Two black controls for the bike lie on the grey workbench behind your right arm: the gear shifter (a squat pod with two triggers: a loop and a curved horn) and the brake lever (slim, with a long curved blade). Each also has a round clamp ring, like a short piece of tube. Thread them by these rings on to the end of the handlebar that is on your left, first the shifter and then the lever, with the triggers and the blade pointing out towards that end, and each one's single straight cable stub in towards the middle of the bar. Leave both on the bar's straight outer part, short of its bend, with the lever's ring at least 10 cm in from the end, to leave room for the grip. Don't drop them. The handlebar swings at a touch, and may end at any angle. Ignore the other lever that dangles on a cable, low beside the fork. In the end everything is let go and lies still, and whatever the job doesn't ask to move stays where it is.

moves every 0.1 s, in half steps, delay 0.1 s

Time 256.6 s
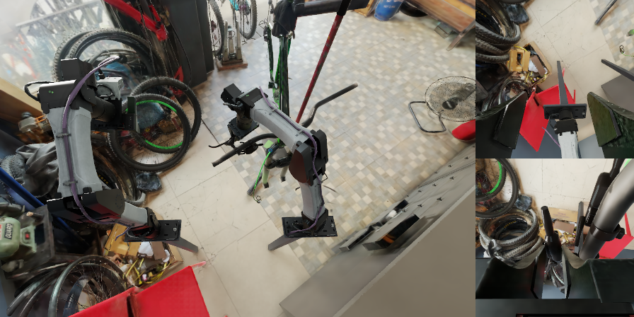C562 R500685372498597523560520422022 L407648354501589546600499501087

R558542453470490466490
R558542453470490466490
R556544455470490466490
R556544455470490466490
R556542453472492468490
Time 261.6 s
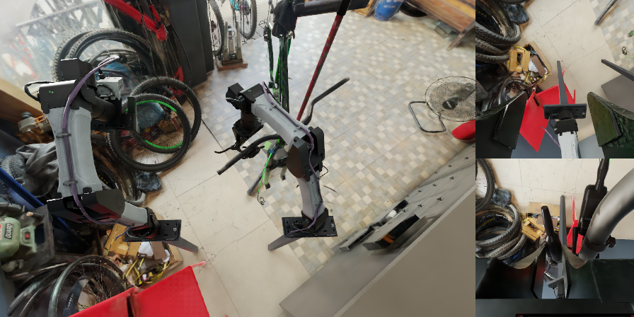C562 R506688368502600508565505424022 L407648354501589546600499501087

R502520498
R502528496494500497500
R504534497493500495500
R504534497493500495500
R507540495491500495500
R507540491491500495508
R507536491492500497500
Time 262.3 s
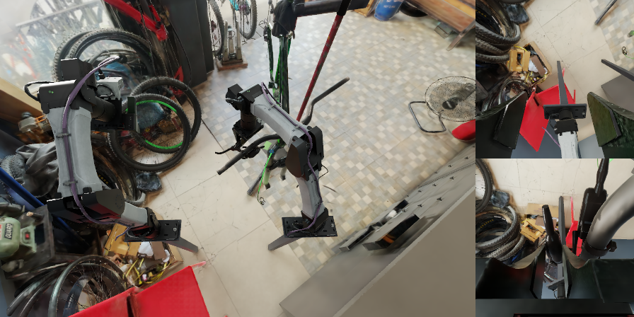C562 R507689368504600506564502424024 L407648354501589546600499501087

R507538491490500497500
R505536489490500497500
R505534489492500497508
R506536487490498497500
R505532489492498497500
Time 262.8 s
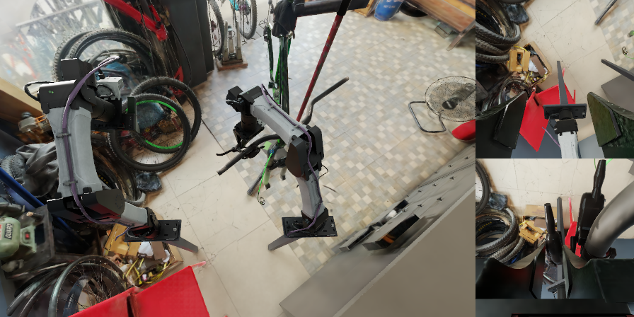C562 R509694368508600504564498423023 L407648354501589546600499501087

R497520494
R493510491
R491508491495498505500
R500500500500500500500
R500500500
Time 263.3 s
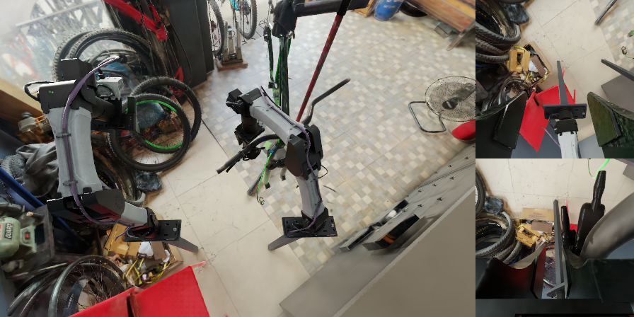C562 R509695368509600503563497423023 L407648354501589546600499501087

hold
hold
hold
R496490501502500502514
R496480503
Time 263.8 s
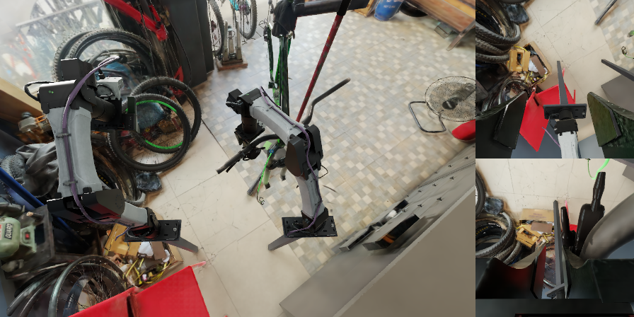C562 R509695368509600504563498423027 L407648354501589546600499501087

R494462503505498507496
R492444501509498509489
R486426496514498514500
R483404494522496519507
R475380487529494526521
